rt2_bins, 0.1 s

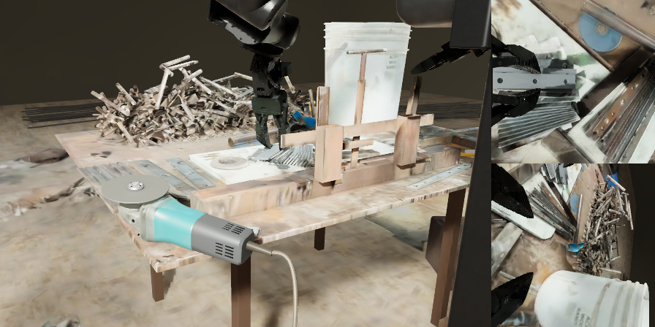R 384 -437 224, 76 32 -56, 39 -92 2, 95. L 443 21 46, 18 -25 -95, -82 -57 0, 30. Camera -516 678 350, 83 -48 -29, -51 -86 0

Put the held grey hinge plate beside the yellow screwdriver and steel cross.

0 128 128 128 128 128 128 0 128 128 128 128 128 128 207
